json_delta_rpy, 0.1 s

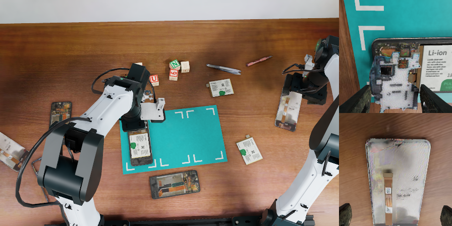R 400 -404 57, 0 0 -100, -36 -93 0, 84. L 329 136 48, 0 0 -100, -99 -12 0, 45. Camera 37 46 907, 35 -3 -94, -3 -100 1

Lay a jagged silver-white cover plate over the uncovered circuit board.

{"right": {"grip": 0.92}, "left": {"position": {"x": 1.0, "y": -0.3, "z": -2.2}, "rotation": {"roll": -0.3, "pitch": -0.3, "yaw": 0.0}, "grip": 0.42}}
